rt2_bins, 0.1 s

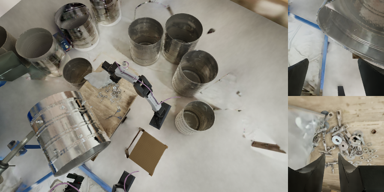R 446 -360 100, 11 -16 -98, -98 16 -14, 22. L 275 352 305, 83 -2 -56, -2 -100 0, 87. Camera -9 -16 1324, 14 -27 -95, -88 -48 0

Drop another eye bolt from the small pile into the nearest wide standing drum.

0 133 145 125 130 129 130 187 128 128 128 128 128 128 0
